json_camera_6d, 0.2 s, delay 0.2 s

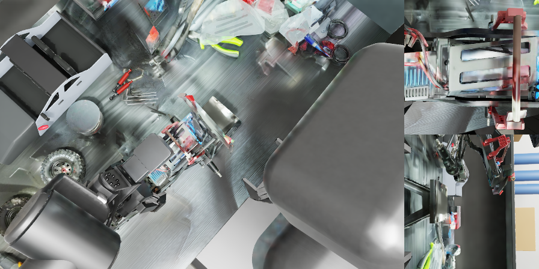R 113 44 804, -75 -65 12, 66 -74 15, 106. L -110 94 750, 25 -2 97, 66 73 -16, 76. Camera 898, 0 -19 -98
{"right": {"position": [0.113, 0.044, 0.804], "rotation": [0.004, -0.192, -0.981, 0.661, -0.736, 0.146], "gripper": 0.106}, "left": {"position": [-0.110, 0.094, 0.750], "rotation": [0.707, -0.678, -0.201, 0.660, 0.735, -0.157], "gripper": 0.076}}

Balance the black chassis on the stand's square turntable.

{"right": {"position": [0.113, 0.044, 0.804], "rotation": [0.003, -0.193, -0.981, 0.660, -0.736, 0.147], "gripper": 0.106}, "left": {"position": [-0.092, 0.071, 0.741], "rotation": [0.705, -0.678, -0.207, 0.663, 0.734, -0.147], "gripper": 0.035}}
